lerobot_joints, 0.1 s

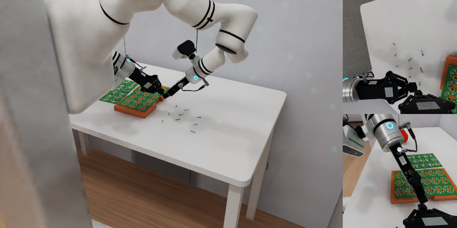R joints 40 87 -132 -49 122 61 -100, 337 -104 72, 0 71 -71, 100 -1 0, 2. L joints -42 -105 154 85 -6 -25 65, 340 -84 82, 42 -64 -64, 0 70 -71, 1. Camera -561 -571 642, 75 37 -54, 44 -90 0
{"right_j1.pos": 39.9, "right_j2.pos": 87.2, "right_j3.pos": -131.7, "right_j4.pos": -49.2, "right_j5.pos": 121.7, "right_j6.pos": 60.7, "right_j7.pos": -100.0, "right_grip.pos": 3, "left_j1.pos": -41.6, "left_j2.pos": -104.7, "left_j3.pos": 154.5, "left_j4.pos": 85.3, "left_j5.pos": -5.6, "left_j6.pos": -25.3, "left_j7.pos": 65.5, "left_grip.pos": 2}

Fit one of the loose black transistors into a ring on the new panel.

{"right_j1.pos": 39.9, "right_j2.pos": 87.2, "right_j3.pos": -131.7, "right_j4.pos": -49.2, "right_j5.pos": 121.7, "right_j6.pos": 60.7, "right_j7.pos": -100.0, "right_grip.pos": 25, "left_j1.pos": -41.6, "left_j2.pos": -104.7, "left_j3.pos": 154.5, "left_j4.pos": 85.3, "left_j5.pos": -5.6, "left_j6.pos": -25.3, "left_j7.pos": 65.6, "left_grip.pos": 0}
